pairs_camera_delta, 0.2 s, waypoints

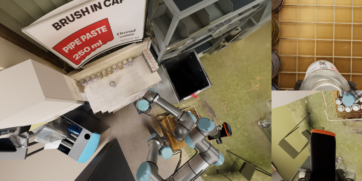R 585 319 803, 67 43 61, -4 -79 61, 40. L 669 565 1599, -4 25 97, -94 33 -12, 66. Camera 1365, -1 -16 -99

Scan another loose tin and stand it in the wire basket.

R: position x=+0 y=+0 z=+0 grip=-39 | L: position x=+0 y=+0 z=+3 grip=-40
